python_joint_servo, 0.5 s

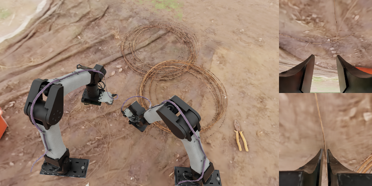R joints 47 127 62 -6 -3 -14, 261 -28 213, 18 27 -95, 88 -48 4, 7. L joints -15 111 78 -59 -8 79, 340 275 371, 0 14 -99, -100 8 1, 43. Camera -102 -26 1157, 55 2 -84, 7 -100 3
right.servo_j([0.825, 2.224, 1.089, -0.107, -0.047, -0.241])
right.gripper.move(0.007)
left.servo_j([-0.270, 1.929, 1.357, -1.032, -0.137, 1.382])
left.gripper.move(0.043)

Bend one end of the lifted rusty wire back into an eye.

right.servo_j([0.832, 2.242, 1.089, -0.089, -0.053, -0.259])
right.gripper.move(0.000)
left.gripper.move(0.040)
